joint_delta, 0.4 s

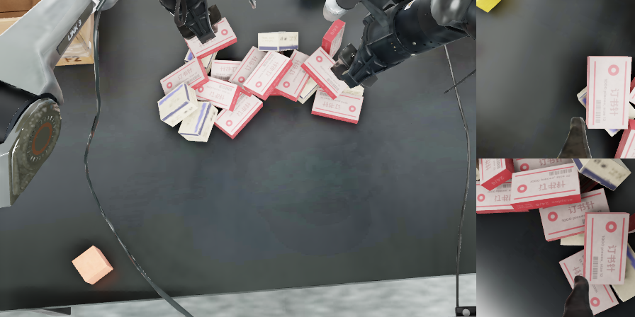R joints 14 105 -63 31 37 -54, 366 -137 124, 22 37 -90, 71 -69 -11, 56. L joints -22 128 -104 -8 57 44, 445 67 120, 16 -18 -97, -90 -43 -7, 57. Camera -3 -1 853, 31 3 -95, -3 -100 -4

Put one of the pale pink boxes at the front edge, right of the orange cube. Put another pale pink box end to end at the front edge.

R501515510526474473499 L496523480506511491499
